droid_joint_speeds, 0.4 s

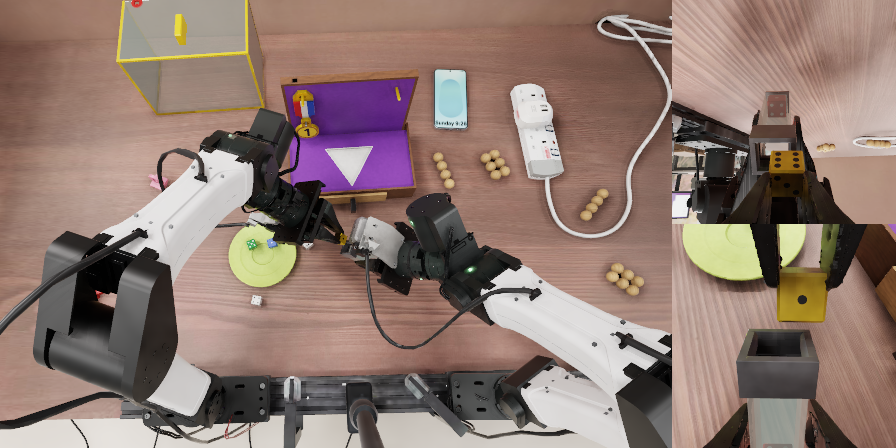R joints 33 81 30 -1 -26 -29, 228 -14 76, 23 66 -72, 94 -34 -1, 22. L joints -21 103 67 -56 45 -89, 254 35 122, -24 -67 -70, 94 -34 0, 15. Camera 63 33 785, 30 0 -95, -1 -100 -1

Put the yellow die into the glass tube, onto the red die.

[0.00, 0.00, 0.00, 0.00, 0.00, 0.00, 0.88, 0.00, 0.00, 0.00, -0.01, 0.00, 0.00, 0.89]
